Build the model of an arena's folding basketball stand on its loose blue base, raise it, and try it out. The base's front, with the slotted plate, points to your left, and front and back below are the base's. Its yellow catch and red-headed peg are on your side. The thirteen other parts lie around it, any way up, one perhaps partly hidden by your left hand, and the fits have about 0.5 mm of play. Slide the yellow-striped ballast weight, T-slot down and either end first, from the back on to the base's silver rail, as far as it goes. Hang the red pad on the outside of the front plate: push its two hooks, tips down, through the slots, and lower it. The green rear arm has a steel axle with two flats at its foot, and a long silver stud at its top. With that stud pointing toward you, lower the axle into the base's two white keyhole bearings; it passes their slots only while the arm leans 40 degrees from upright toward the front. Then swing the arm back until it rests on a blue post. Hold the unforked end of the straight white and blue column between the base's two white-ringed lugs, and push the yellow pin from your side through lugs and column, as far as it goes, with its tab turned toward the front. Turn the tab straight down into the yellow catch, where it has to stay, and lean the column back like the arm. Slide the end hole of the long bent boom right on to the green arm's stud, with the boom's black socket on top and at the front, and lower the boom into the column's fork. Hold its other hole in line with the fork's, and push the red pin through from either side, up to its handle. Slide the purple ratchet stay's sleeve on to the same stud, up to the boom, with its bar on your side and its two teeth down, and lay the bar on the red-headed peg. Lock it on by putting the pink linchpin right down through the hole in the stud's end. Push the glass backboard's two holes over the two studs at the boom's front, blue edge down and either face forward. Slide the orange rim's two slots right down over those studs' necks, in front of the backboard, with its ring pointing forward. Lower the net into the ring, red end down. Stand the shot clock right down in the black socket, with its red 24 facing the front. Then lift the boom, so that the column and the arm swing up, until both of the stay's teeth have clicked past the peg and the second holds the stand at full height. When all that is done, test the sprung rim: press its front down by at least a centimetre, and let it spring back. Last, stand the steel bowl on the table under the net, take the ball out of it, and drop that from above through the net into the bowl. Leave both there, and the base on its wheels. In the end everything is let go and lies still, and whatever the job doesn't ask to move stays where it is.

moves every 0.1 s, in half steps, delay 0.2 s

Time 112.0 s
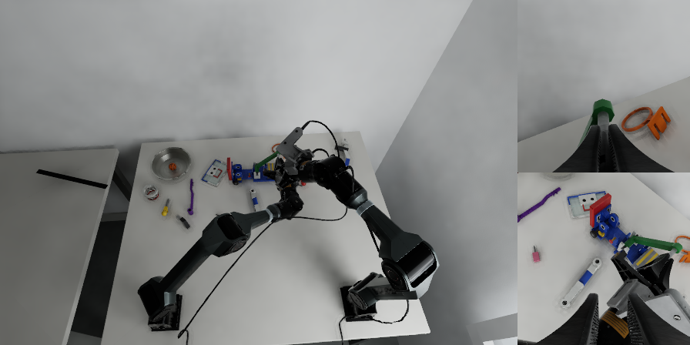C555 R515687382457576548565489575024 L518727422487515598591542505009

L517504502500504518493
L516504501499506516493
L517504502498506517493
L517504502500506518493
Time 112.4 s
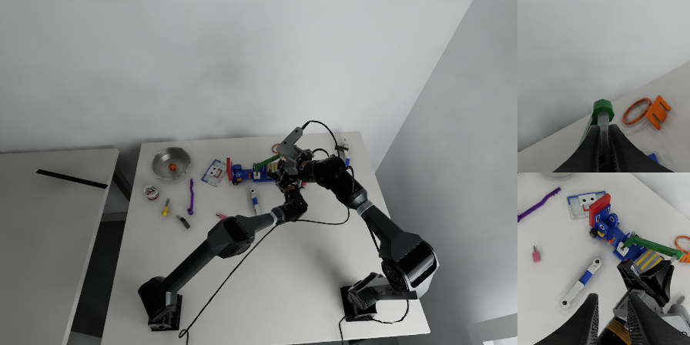C555 R515687382457576548565489575024 L520730422486514598585553505009

L519506503500504518493
L517502502499504513493
L513496504499504507493
L509492502
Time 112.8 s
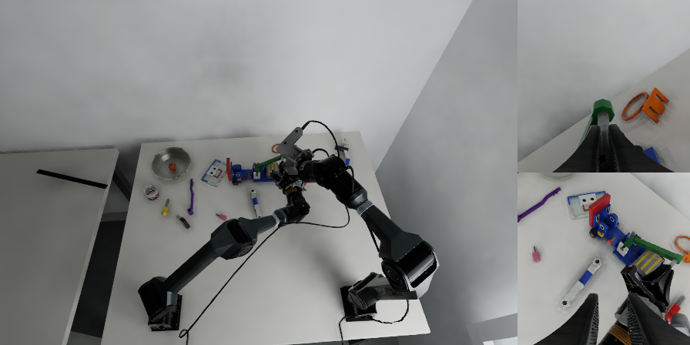C555 R515687382457576548565489575024 L522732422484513598579561504009

L509488502
L509488502501506499493
L509488502501506499493
L509488502501506499493
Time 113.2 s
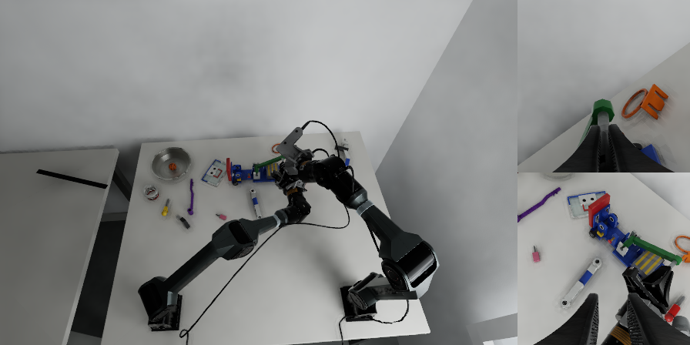C555 R515687382457576548565489575024 L522733422484514598578563504009

L510490501501506499493
L509490502
L509490502
L509490502
L507492501
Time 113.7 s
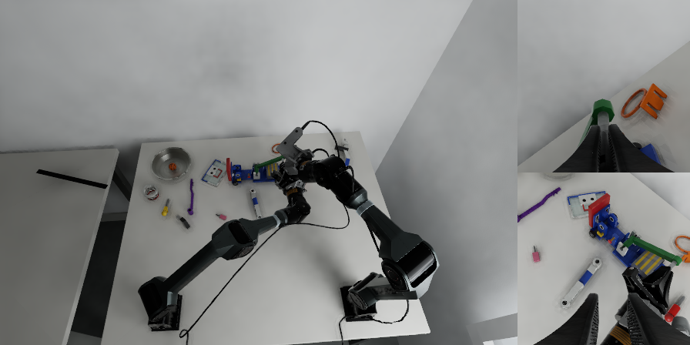C555 R515687382457576548565489575024 L522733422484514598578563504009

L507492501
L507494501
L507494501
L507494501
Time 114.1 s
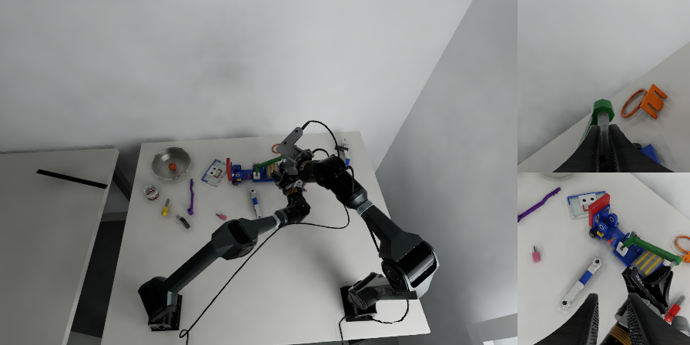C555 R515687382457576548565489575024 L522733422485514598578562503009

L507494501
L506496503
L504496501
L504496501
L504496501
L504496501
L504496501
L504496501
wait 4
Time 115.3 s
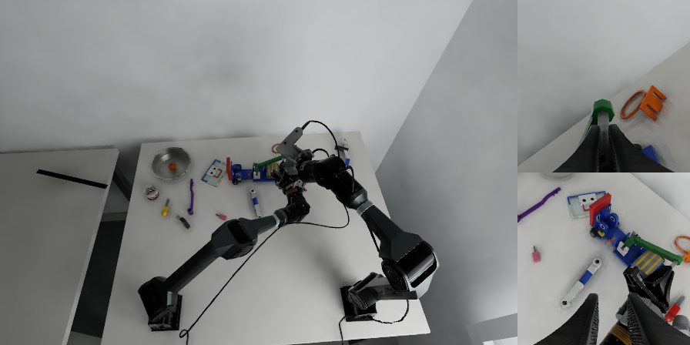C555 R515687382457576548565489575024 L522732422486514598578562503009

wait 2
L499500499500498500520
L497500497500498500520
L497500497501498501515
L491506498
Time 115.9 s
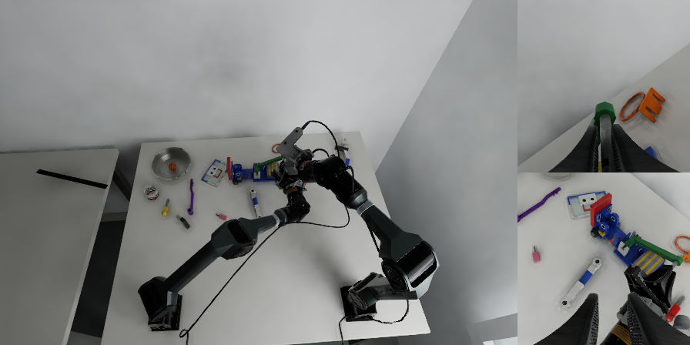C555 R515687382457576548565489575024 L523732423486514598579561502019

L490506496
L490506496
L490506496
L490506496
